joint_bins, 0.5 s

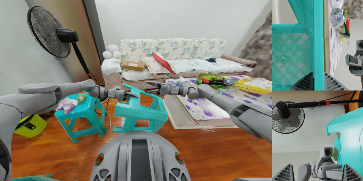R joints -9 -53 -47 -65 133 -69 23, 557 -69 611, 28 96 -4, -6 -2 -100, 83. L joints -20 45 96 -57 -123 60 -42, 531 12 516, 6 -96 -29, 0 -29 96, 13. Base. Camera 42 21 982, 79 -1 -62, -1 -100 0

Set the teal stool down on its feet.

128 127 128 128 129 128 128 179 127 126 128 131 129 129 123 0 128 128 128
